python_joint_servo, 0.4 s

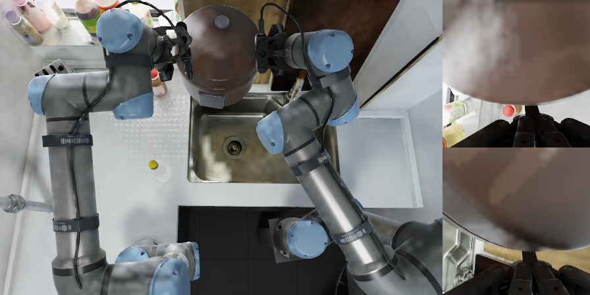R joints -67 -74 -96 -65 89 -69, 519 -203 479, 54 21 -82, 84 -4 54, 0. L joints -94 -88 -76 -87 79 84, 523 56 483, 31 -20 -93, -95 -2 -31, 0. Camera 66 -12 1256, 25 -4 -97, -15 -99 0
right.servo_j([-1.164, -1.296, -1.672, -1.134, 1.552, -1.201])
right.gripper.move(0.000)
left.servo_j([-1.646, -1.529, -1.328, -1.518, 1.387, 1.460])
left.gripper.move(0.000)

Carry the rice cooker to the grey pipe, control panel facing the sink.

right.servo_j([-1.134, -1.331, -1.667, -1.092, 1.579, -1.233])
left.servo_j([-1.610, -1.488, -1.384, -1.489, 1.382, 1.437])
